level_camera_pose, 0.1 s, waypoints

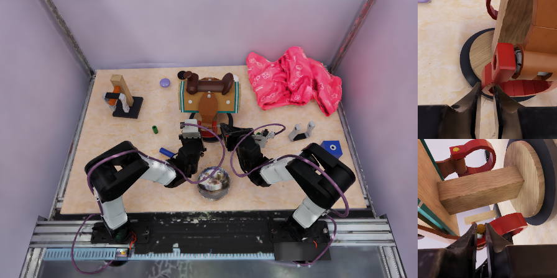R 34 827 513, -22 23 95, -3 97 -25, 12. L -71 871 514, 8 18 98, 99 -12 -5, 12. Camera 951, -3 87 49, 100 3 0
R509707378478523595497597475012 L482718379508518598599488495012

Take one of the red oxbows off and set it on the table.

R510707379478523595497597475000 L482718378504516599600491497000
